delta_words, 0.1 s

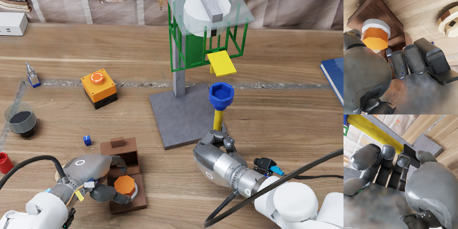R 90 781 525, 14 20 97, 99 4 -15, 19, tips -45 -146 237, -46 -176 237, -11 -127 172, 11 -127 167, 23 -134 139. L -131 839 432, 27 96 5, -19 0 98, 63, tips -81 129 220, -81 206 221, -32 148 127, -13 150 125, 2 166 111. Camera 892, -2 80 61, 100 2 0

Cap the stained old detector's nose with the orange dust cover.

R right 0 tipaway 0 close 19i500501500m500500500r500500500 L right 1 down 3 near 1 tipaway 0 open 3t500500500i500500500m500500500
